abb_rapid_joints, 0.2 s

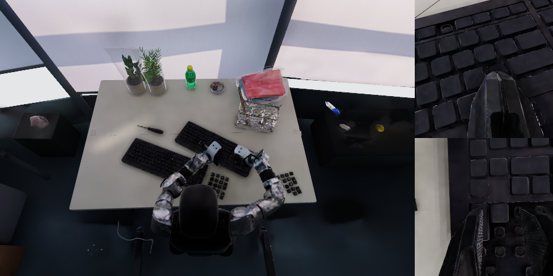R joints -46 -61 42 14 29 37 57, 324 -190 41, 25 46 -85, 86 -51 -2, 30. L joints -59 5 -46 43 -37 31 -6, 390 -93 22, 55 -60 -58, -74 -67 -2, 0. Camera -108 -10 1129, 46 -2 -89, -2 -100 1
T_ROB_R: MoveAbsJ [-46.1,-61.5,42.2,13.7,28.8,36.5,56.5], vmax, fine, tool0;
T_ROB_R: g_MoveTo 29.9;
T_ROB_L: MoveAbsJ [-59.0,4.7,-46.4,42.8,-36.7,30.6,-5.8], vmax, fine, tool0;
T_ROB_L: g_MoveTo 0.0;

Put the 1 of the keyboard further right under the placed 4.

T_ROB_R: MoveAbsJ [-45.9,-60.1,42.8,15.0,27.7,34.8,56.2], vmax, fine, tool0;
T_ROB_L: MoveAbsJ [-57.5,5.2,-47.2,43.6,-37.1,33.5,-5.6], vmax, fine, tool0;
